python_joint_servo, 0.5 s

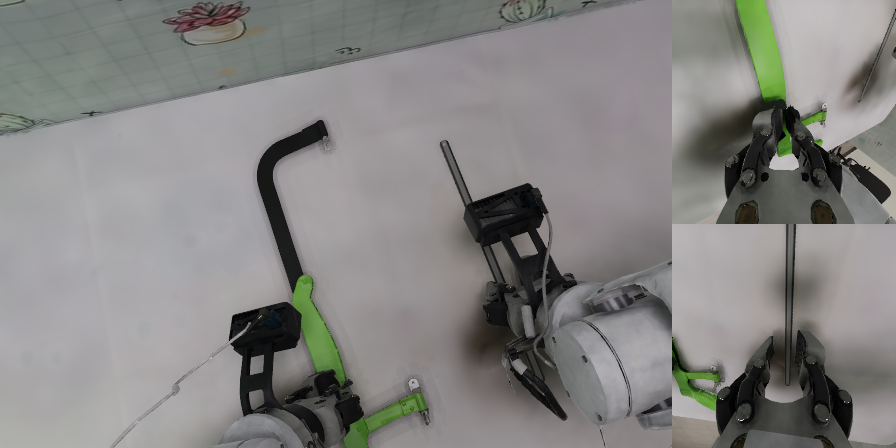R joints 16 -77 -58 -108 87 33 -26, 357 -110 36, 35 3 -93, -1 -100 -4, 28. L joints 78 -59 -55 -103 31 22 -63, 312 101 20, 12 -45 -88, -12 -89 44, 0. Camera 355 95 786, 17 -7 -98, -35 -94 0
right.servo_j([0.283, -1.338, -1.016, -1.880, 1.517, 0.579, -0.457])
right.gripper.move(0.028)
left.servo_j([1.360, -1.038, -0.962, -1.789, 0.540, 0.387, -1.096])
left.gripper.move(0.000)

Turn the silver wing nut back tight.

right.servo_j([0.277, -1.401, -0.887, -1.910, 1.656, 0.657, -0.419])
right.gripper.move(0.031)
left.servo_j([1.368, -1.035, -0.953, -1.770, 0.546, 0.384, -1.100])
